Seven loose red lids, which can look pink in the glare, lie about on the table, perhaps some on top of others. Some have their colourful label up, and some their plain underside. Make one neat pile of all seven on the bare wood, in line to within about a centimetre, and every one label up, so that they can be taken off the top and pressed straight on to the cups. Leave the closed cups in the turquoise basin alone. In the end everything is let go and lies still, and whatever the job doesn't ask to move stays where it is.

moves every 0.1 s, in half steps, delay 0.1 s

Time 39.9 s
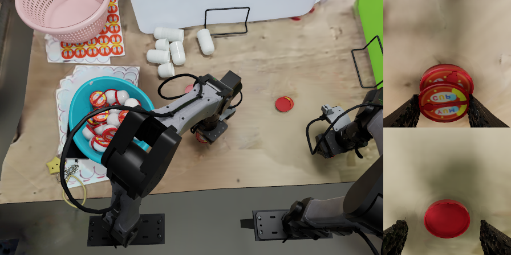C570 R601699304500600502596500527072 L506699316495600492572498431048

R506514500 L520486519515494491490
R504508500 L520486519512494492490
R504504500 L520486519512494492490
R503504499 L520486519512494492490
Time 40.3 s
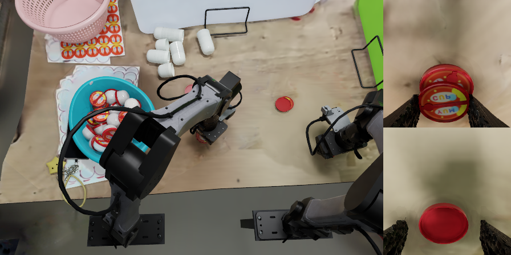C570 R601701305500600502596499528072 L506699316496600493572498431048

R501504498 L520486519512494492490
R501504498 L520486519512494492490
R501504498 L519486517511496494490
R499502497 L515486515511498494490
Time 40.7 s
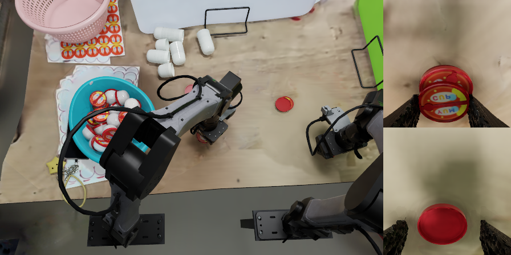C570 R602701305500600503596499528072 L506699316496600493573498432048

L510486513509498495490
L501488509
L494488504
L494492500
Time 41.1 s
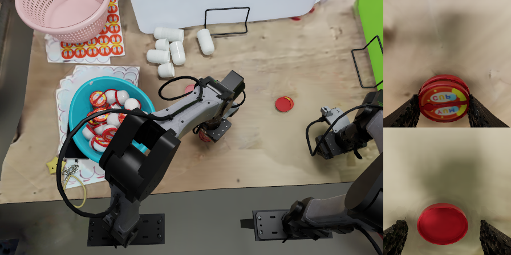C570 R602702304500600502596499529072 L509699318500600498574499433048

L492496499
L493498497
L493500497
L493500497
L493500497
L495500496
L496500494
L497500497
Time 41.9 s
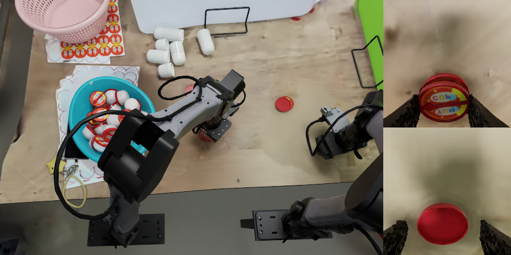C570 R602702304500600502596499529072 L509698318500600498574499433048

hold
hold
hold
hold
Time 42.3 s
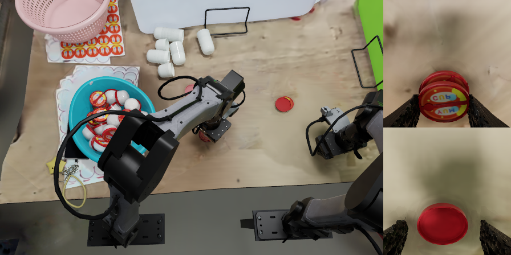C570 R602702304500600502596499529072 L509698317500600498574499433048

hold
R499504497497500501500
R498508495495500502500
R498514495494500504500
R497518492492500503500
R495520491491500505500
R495518491491500505500
R496520490491500505500
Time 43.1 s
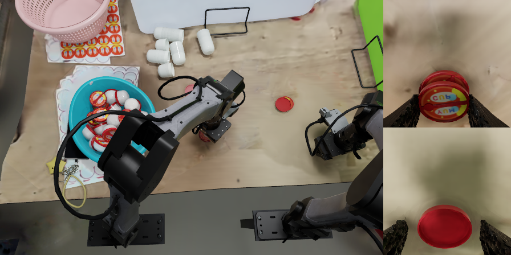C570 R601703304499600499596501529072 L509698317500600498574499433048

R500500500500500500500
hold
R500498500
hold
R500500500500500500465
R500500500500500500465
R498500499500500500482
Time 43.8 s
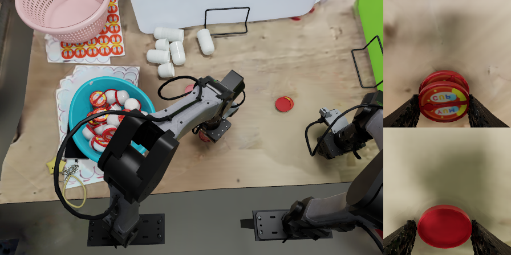C570 R601703304499600499596501529052 L509698317500600498574499433048

R500500500500500500490
R500500500500500500490
R500498500500500500490
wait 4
R500476500 L500498500500500500524
R500452500 L500498500500500500524
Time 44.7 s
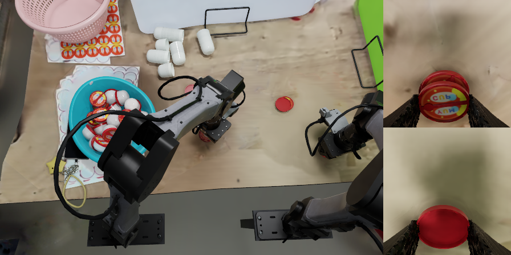C570 R601703304499600499596501529048 L509698317500600498574499433051

R493428501504496506490 L500472500500500500517
R490410509511494509490 L500444500
R470404514520486519490 L498436504499498493523
R449408513524480532490 L498440504497494486523
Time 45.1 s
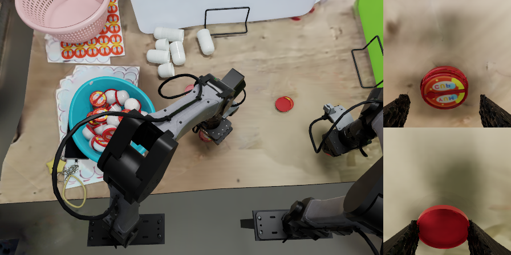C570 R601695304498600501595502530048 L509695318499600497574499433076

R428416517528476542490 L491452501491488475512
R415420521531474545490 L489458500482482464500
R432440517524480536490 L497472497485486470500
R426440521527480535490 L499472491482488464500
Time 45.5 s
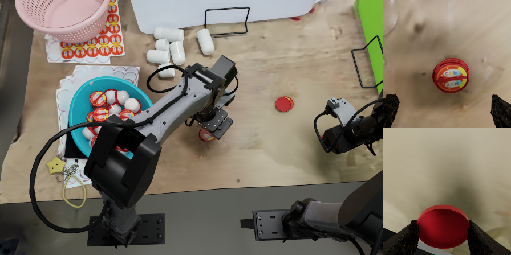C570 R593685306483598510591512540048 L506687320509600498579491439093

R420436525530480537490 L502472486480488459500
R435442525526484530490 L505480483482490464500
R427438528530482532490 L501476487483488463500
R417436533532478537490 L505474489484488456500
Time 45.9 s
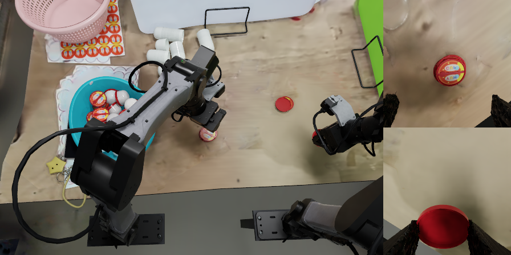C570 R585681307469594516586521547048 L504683321523597493581477447093

R430444527528482531490 L509480489485492463500
R423440529531480535490 L506474496487488460500
R416436530534480538490 L509468499487486453500
R428442526531482530490 L510474496491490459500
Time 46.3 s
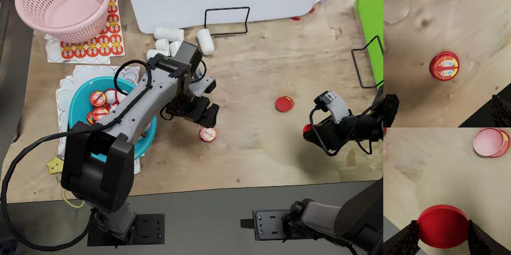C570 R576677310455587521578527556048 L502680320537592489581462455093

R422440526531482535490 L507468503490488457500
R413438526534480538490 L511464505490486452500
R426446521527484533490 L514470504492490458500
R420446521530482537490 L508466506493488456500
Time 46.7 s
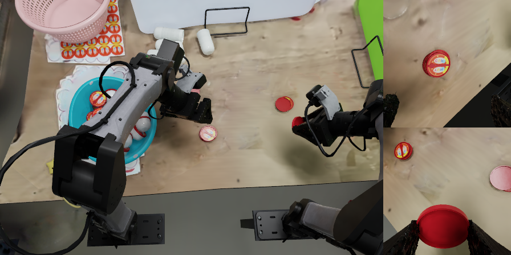C570 R567671314443578526569529566048 L499677321551585488578448465093

R413446522531482541490 L511460505490486450500
R428454517527484535490 L514466504494488458500
R424452522532484537490 L510462506493486454500
R419448527536482539490 L511456509490484450500
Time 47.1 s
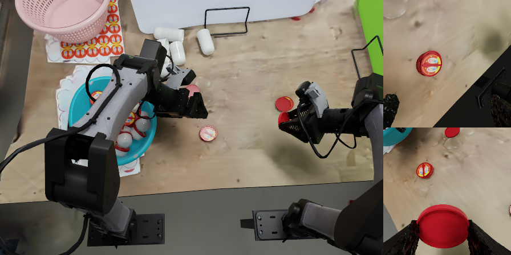C570 R557668315431567526559532574048 L498674321564576489572436474093

R430454523532484533490 L511460509493486456500
R426448526532484537490 L507456509491484453500
R420444530534486543490 L510452508490482450500
R432450522528488536490 L510458506492486458500
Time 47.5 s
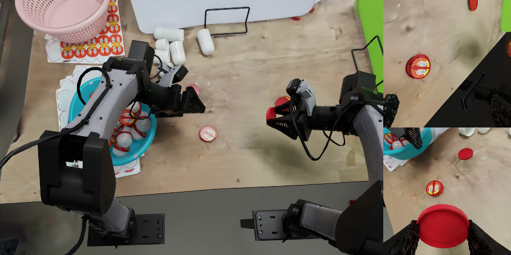C570 R547665318421555526549531582048 L497670322576565492563424483093

R427444524531486539490 L509452510491484453500
R425440529534484543490 L508448512491482449500
R435446521530486537490 L507454509494486456500
R430442523531484539490 L506448511493484454500
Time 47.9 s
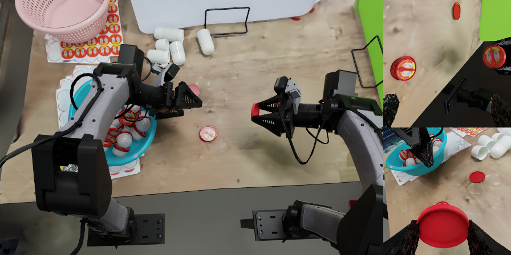C570 R536663320413542525539529588048 L496667323585552496552415493093

R426436527536482543490 L510442513493482449500
R436440519532482537490 L509452510494486456500
R431436519533478540490 L512446514494486452500
R429430525539478542490 L516438518496484448500
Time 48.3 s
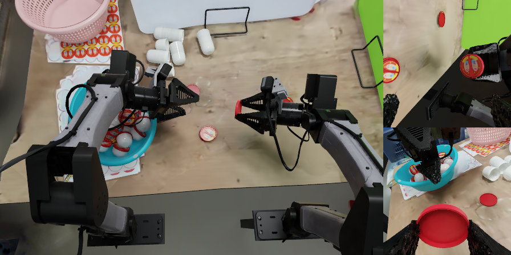C570 R526662322407527523530526592048 L496663324592539503539408503093

R439440516533478535490 L512448512497488455500
R436444514529480529490 L515442515501490457500
R434444512529482525490 L518440518504492458500
R439446507528484522490 L520448508502492460500
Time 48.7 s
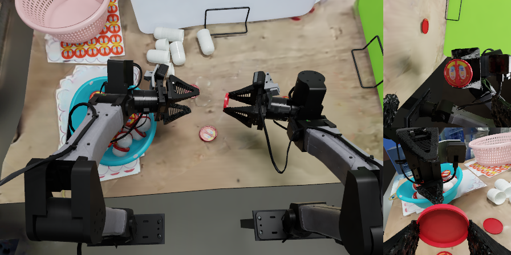C570 R517659325403513519522522595048 L498660325596524512523403512093

R456452506525488517490 L517448505505498467500
R467462506519494512490 L521444502512500472500
R472470505517498507490 L525448497512504477500
R472476505513500505490 L525462491510504480500
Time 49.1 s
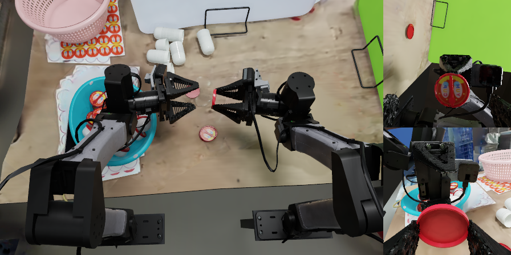C570 R510655326401505513514517598048 L500657327597512519509402517093

R475482509509500504490 L520474493509502484500
R478484512509502504490 L517484496507500488500
R484484513509502504490 L516494498506500492500
R488480512510502502490 L520500500505500493500
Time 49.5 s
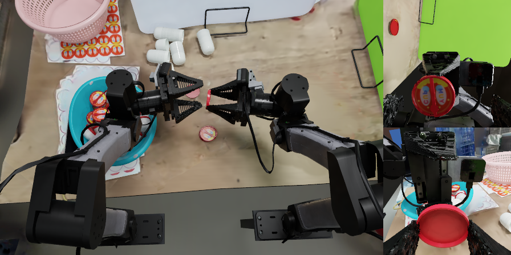C570 R507654325401504513513517598048 L503652326598505518503401515093

R493480512510500502490 L520506500
R494480510510500502490 L513508499
R492480510510500502490 L506510500
R492480510510500502490 L502512501
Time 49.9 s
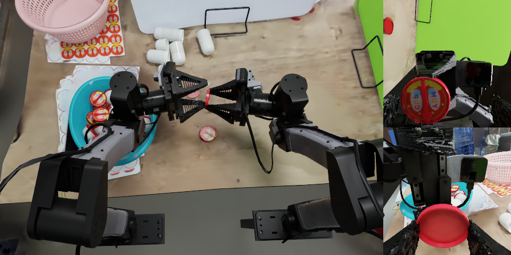C570 R506654326401504513514517598048 L506651325598503518501401514093

R494482508509500504490 L502512501
R498488506507500503490 L503512499
R499494502 L503512499
R499496502 L503510499
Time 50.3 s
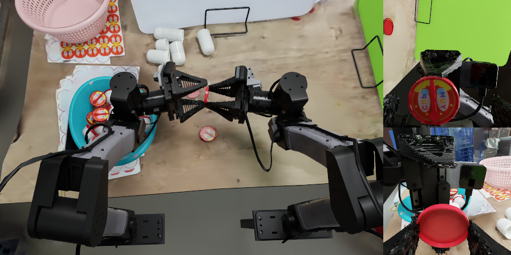C570 R505653327401503513514513598048 L506652326598503518500401515093

hold
hold
L500496500
hold
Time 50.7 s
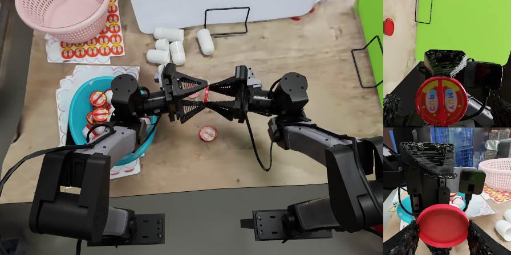C570 R505652327401502514514512598048 L506653326598502518500401514093

hold
hold
hold
L500502500497500501460
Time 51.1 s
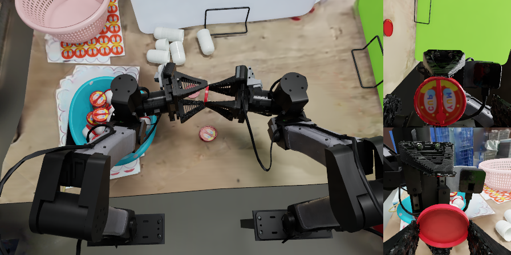C570 R505652327401502514514512598048 L506652326598502518500401512093

L500502500497500501460
L500502500497500501462
L500500500500500500482
R501506498 L501500498500502500489
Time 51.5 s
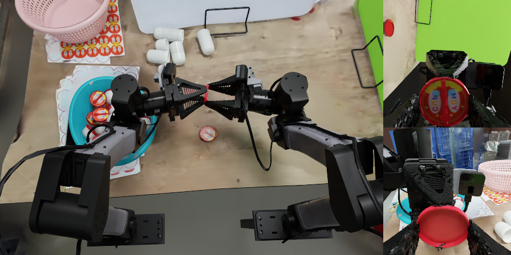C570 R505651327401502514514511598048 L506652326598502518500401513049

R501506498 L501500498500502500489
R501506498 L501498498500500500489
R501506498496500498525
R501506498496500498525
R508506497496500498505 L496498500
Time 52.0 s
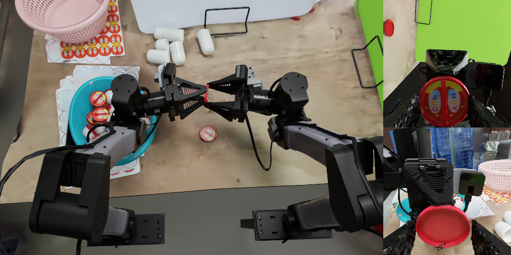C570 R505652327401502514514512598064 L506652326598502518500401513049

R517502496498500499489 L489498500
R540504497496502494494 L473498502503502508490
R559506494493504486500 L461500501504504517490
R577508493488510476500 L456508497511506531490
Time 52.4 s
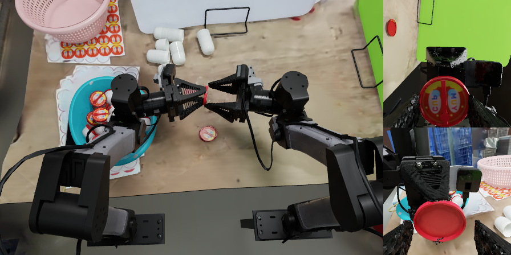C570 R508654328401504516516516597061 L505654326598505519502401516049

R576502489485510468500 L463508489520510541490
R573510487481510464500 L481528473519514549490
R572530484471512460500 L489552463513514553490
R577544482464516457500 L495562459511512557490
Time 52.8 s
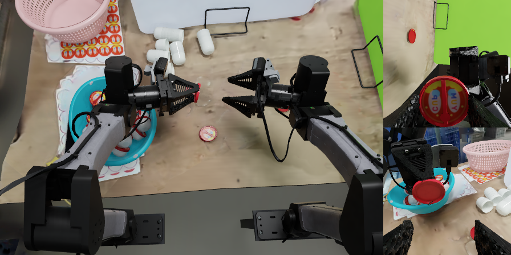C570 R519653332405520524528517595061 L500656328596521518520402507049

R575544481465516455500 L500560463513510557490
R572544483467514456500 L507552468517512559490
R571548486466516457500 L507542477519510558490
R571552491464516457500 L504534484523508559490
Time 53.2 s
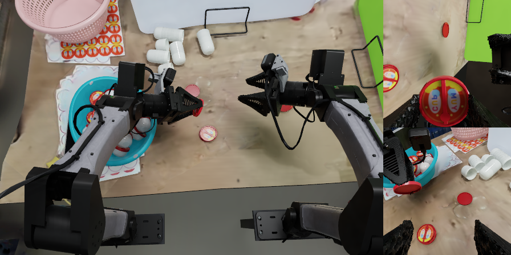C570 R531658333415544530542522588061 L501667323587547513547412503049

R571550495466518457500 L505530489524508558490
R571544501468518458500 L503528493524506558490
R572544504469520459500 L503526499524506556490
R571544506469520459500 L501526503524504556490
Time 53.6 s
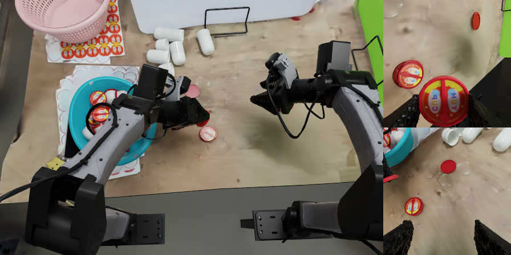C570 R542666335431566529556524579061 L504675319571569512570429494049

R571546506469522459500 L500524504524504556490
R569546507469524459500 L499526508524504556490
R570546508469526459500 L498530510522502557490
R568548509469526459500 L495538511521502559490
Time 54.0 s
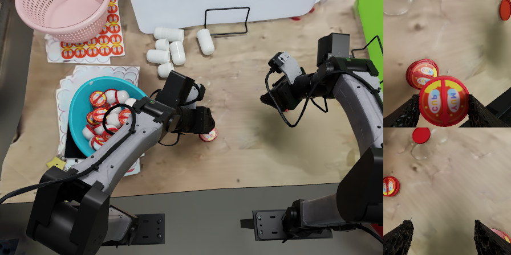C570 R552674338450583525568520570061 L507681316552584516585451483049

R565548510469526459500 L494544510518500560490
R563552509469528459500 L492544510518500560490
R558554507469526459500 L492540514519498558490
R552556506469526459500 L491538516518496551490
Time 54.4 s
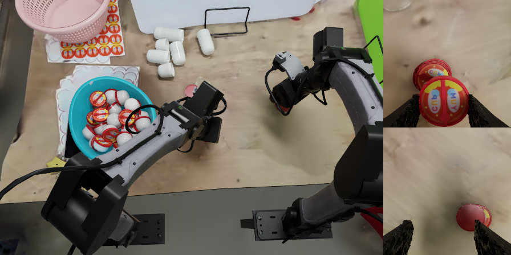C570 R562682341472595517580512559061 L509689314528594521594478475049

R546554504469526459500 L489534517515494541490
R535536499478520469500 L485520515512492529490
R528532495483516478500 L484512517510492517490
R525528493487514484500 L490504518507492509490
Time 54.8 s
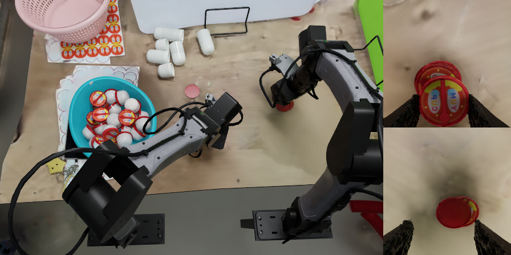C570 R568691343492599507586504550061 L509695314511596525596497472048

R519530495488512486500 L494506515507492505490
R514528497489510489500 L497510512505494504490
R510518502494508493500 L497506512504494502490
R507512505497506497500 L496506509504494502490
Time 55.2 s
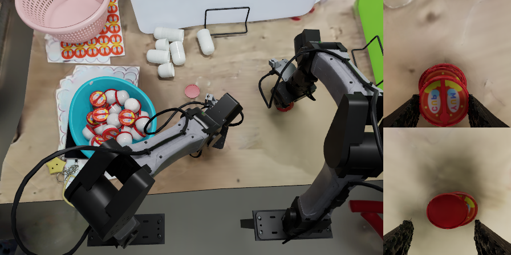C570 R571696341498600501589501546061 L509696315508596527596499472048

R504512506 L497506507503494503490
R503514508 L495506507503494503490
R502518505 L495506507503494503490
R503520503 L495504507503494503490
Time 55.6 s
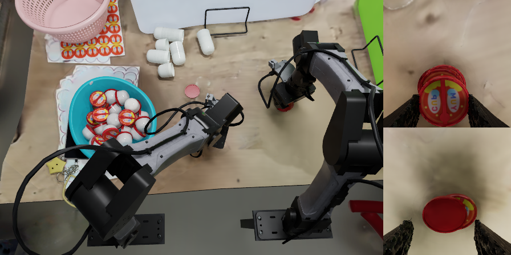C570 R571697342500600501589500545061 L509696315508596527596500473048

R503518499 L496504505
R502516494 L497502503
R501514492
R502514490
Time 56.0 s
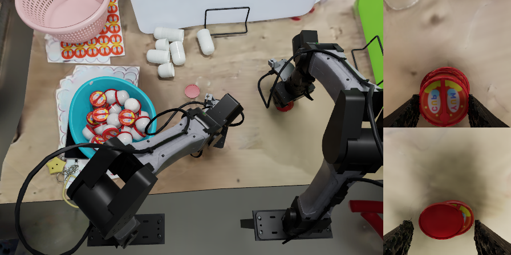C570 R571698343500600503589499545061 L508696316506596528597501475048

R503512488
R503512488
R502508490
R502504496
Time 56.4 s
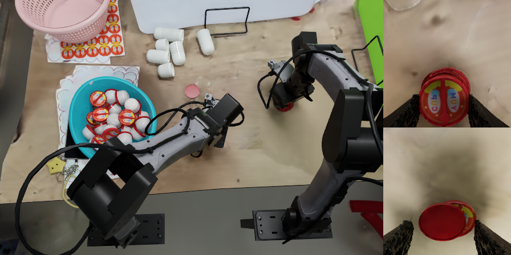C570 R571699342500600501589500545061 L508696316506596529597501475048

hold
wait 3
L505500504
L508500506
L508498506
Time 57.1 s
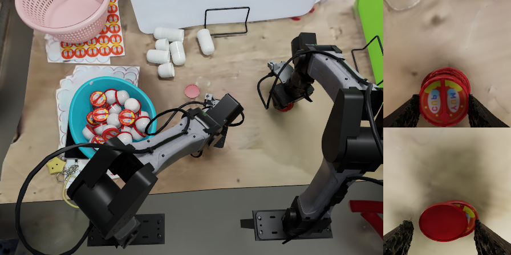C570 R571700342500600501590500545061 L508697316506596528597502475048

L510494506
L510490508
L509488510
L509488510
L509488510
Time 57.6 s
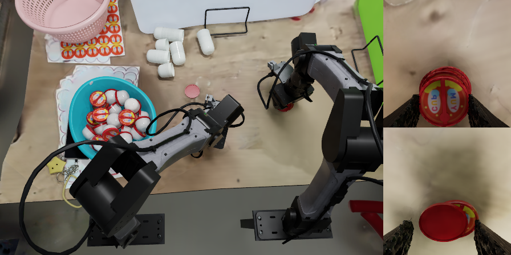C570 R571700342500600501590500545061 L508698316505596528597502475048

L508490508
L503494503
hold
hold
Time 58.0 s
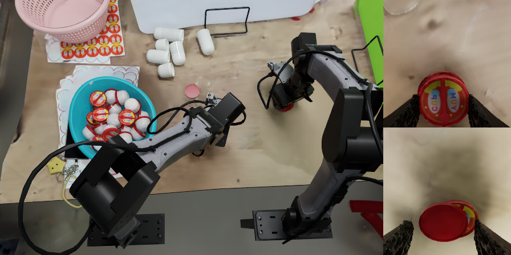C570 R571700342500600501590500545061 L509696317506595529597501475048

hold
R499504497
R500508496498498499500
R500514496496500500500
R500518494
R500518494494500500500
R499516493
R499516493496500500500
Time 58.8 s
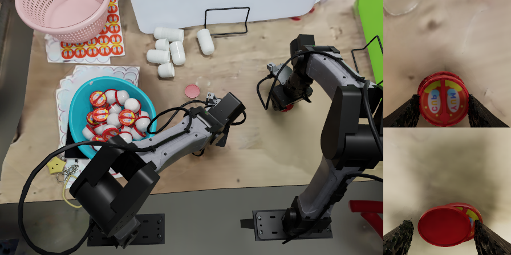C570 R571702341500600498590501544061 L509696317506595529597501475048

R499522491493500501500
R501522492493500501500
R500500500500500500500
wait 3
R500502500500500500476
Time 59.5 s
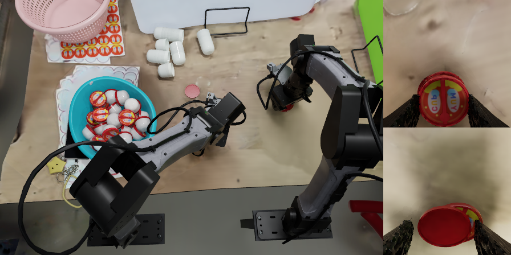C570 R571702341500600498590501544061 L509696317506595529597501475048

R500500500500500500476
R498502499499500502487
R498502499499500502490
R498502499499500502490
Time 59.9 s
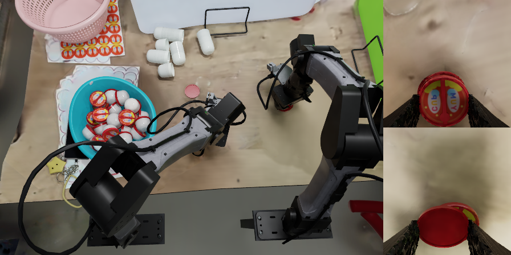C570 R572702341501600498590500545048 L509696317506595529597501475048

R498502499499500502490
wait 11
R498476499 L500500500500500500524
R498452499 L500500500500500500524
R496434498504496506490 L500472500500500500517
R496420498511494511490 L500444500
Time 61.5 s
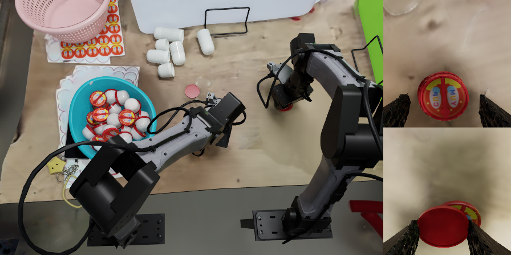C570 R571700341499600497590503544048 L509696317506596529597501475071

R490410494519488521490 L499436502498500490523
R483392493529482529490 L496440498497498481523
R473382493537478535490 L492444492492498468512
R461390484538476540490 L490444494488498456500
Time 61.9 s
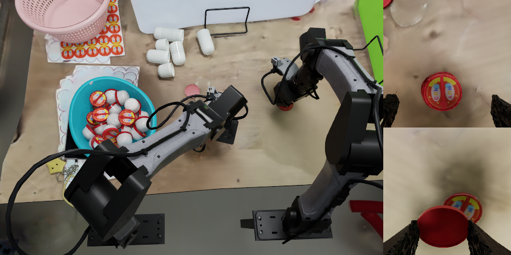C570 R569692341486599502587511548048 L510689318510595529597498476093

R450408475535474541490 L490446494485498448500
R443416472534472543490 L492452488483500443500
R437418474536472543490 L497456486483504441500
R436416477539474542490 L501456487486508440500
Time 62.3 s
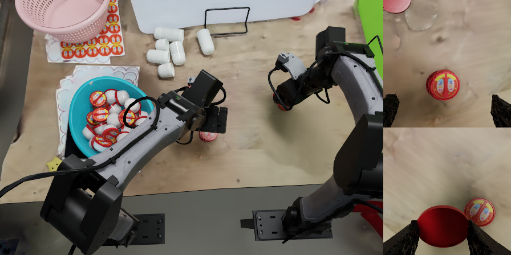C570 R562682339465593512578522558048 L505681320528593524596475485093

R433416479542474544490 L506452492489508437500
R432418480544476545490 L507446494493510434500
R431418484547476543490 L506442496494510432500
R431418489549476544490 L506440496495510433500
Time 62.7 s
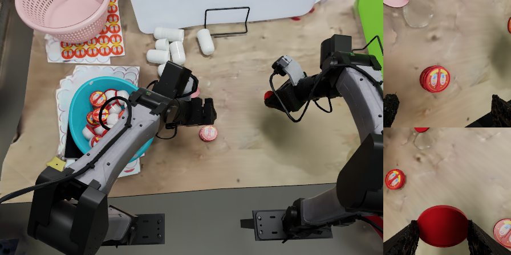C570 R551675334443581517566532568048 L502676321550584519586450494093

R428420490551476545490 L508438497498510432500
R427422489551476545490 L506436496498508432500
R425424488551476545490 L505432498499508430500
R420422488553476544490 L503428499499506430500
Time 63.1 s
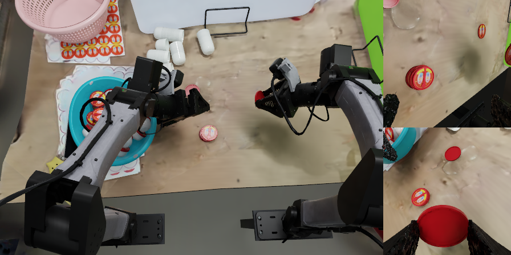C570 R542669331425563521553536577048 L499671323571569516570428501093

R418422488555476545490 L503428499499506430500
R420420488554476547490 L501430498496506431500
R421420491553478548490 L503430499496504431500
R421420493552478548490 L502430501494504430500
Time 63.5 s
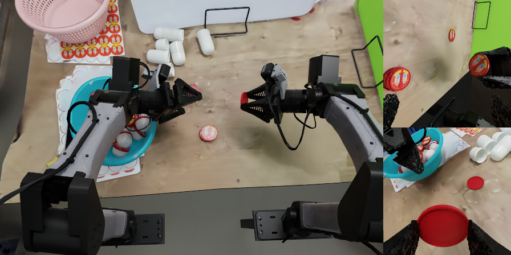C570 R530664328412542521537534587048 L497663326586547518546412507093

R421420493553478548490 L515436500494504430500
R425416497554480547490 L524434499497506434500
R445418501549486538490 L523442497502508449500
R447420502545488532490 L526446496508510460500
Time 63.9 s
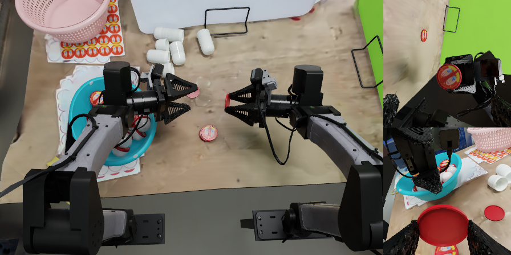C570 R519662326404520518523530593048 L498659327595522521519403516093

R448432500539490525490 L527458492509510469500
R453440498535492521490 L531472483508510475500
R464442498532496518490 L528480479508510480500
R478448500529500514490 L519482480510508487500
